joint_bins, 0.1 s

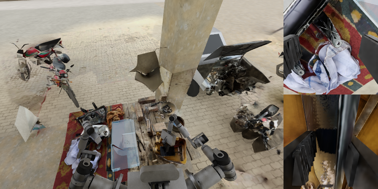R joints 146 -83 -99 -64 69 129 -59, 259 -161 80, -59 21 -78, 77 43 -47, 29. L joints 46 74 -94 -113 -51 147 -9, 345 450 159, 0 0 -100, -67 -74 0, 72. Camera -122 73 1206, 70 -4 -72, -7 -100 -1

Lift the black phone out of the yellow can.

128 129 129 127 129 130 129 69 128 128 128 128 128 128 128 255
